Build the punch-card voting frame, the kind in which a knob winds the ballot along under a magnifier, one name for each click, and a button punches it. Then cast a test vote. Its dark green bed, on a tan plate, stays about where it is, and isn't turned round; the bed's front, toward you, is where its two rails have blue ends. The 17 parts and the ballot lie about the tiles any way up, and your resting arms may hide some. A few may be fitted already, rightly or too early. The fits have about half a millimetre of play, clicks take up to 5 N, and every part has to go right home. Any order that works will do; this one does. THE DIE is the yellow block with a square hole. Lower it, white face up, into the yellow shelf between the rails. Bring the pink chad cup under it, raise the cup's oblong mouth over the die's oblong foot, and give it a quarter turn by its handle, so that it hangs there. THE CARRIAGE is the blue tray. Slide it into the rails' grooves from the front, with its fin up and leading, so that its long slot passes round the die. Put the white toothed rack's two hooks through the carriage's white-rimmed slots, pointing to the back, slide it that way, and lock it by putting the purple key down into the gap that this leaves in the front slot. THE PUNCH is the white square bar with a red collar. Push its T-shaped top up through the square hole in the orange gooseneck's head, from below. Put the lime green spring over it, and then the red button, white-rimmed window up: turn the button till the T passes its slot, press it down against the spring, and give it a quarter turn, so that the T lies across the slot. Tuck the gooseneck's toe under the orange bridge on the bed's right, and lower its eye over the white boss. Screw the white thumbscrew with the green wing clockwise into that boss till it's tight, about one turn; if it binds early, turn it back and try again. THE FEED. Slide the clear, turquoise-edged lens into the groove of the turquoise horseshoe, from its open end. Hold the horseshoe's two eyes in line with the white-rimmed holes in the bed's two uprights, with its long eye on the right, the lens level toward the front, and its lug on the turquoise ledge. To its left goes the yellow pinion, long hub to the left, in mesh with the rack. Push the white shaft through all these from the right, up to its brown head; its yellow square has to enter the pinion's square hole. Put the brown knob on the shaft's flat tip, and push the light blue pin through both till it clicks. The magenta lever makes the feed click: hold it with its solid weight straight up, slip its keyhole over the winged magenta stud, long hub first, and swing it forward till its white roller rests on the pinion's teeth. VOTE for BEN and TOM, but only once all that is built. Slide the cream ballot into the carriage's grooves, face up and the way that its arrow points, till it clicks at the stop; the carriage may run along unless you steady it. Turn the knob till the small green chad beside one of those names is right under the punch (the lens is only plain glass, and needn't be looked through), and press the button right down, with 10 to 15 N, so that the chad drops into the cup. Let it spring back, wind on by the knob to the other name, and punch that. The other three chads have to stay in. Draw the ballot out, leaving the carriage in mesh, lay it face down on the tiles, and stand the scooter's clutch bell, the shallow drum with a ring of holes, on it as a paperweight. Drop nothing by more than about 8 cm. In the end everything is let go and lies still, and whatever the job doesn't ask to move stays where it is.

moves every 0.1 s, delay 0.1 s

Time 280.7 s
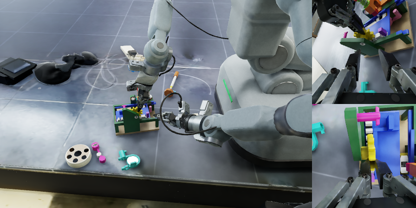C541 R481690459474596494479501598014e507574543 L502682442431543559565572524031e589588347

hold
hold
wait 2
R502495501
R503491501
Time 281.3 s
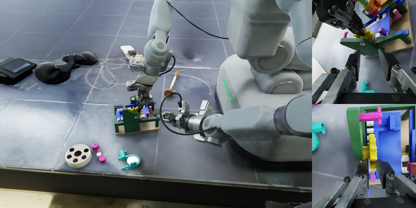C541 R482690459474597494479500598016e507573543 L502682442431543559565572524031e589588347

R503481501
R504473501
R502481499
R501493498
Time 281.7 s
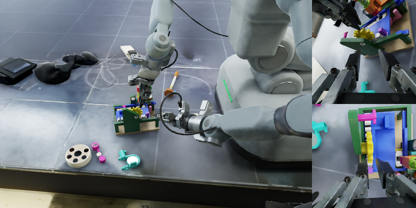C541 R483682459474596494479501598016e506571545 L502682442431543559565572524031e589588347

hold
hold
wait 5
R502495503497502501500 L505498499500501497500
R506490505495503501500 L509497498499501494500
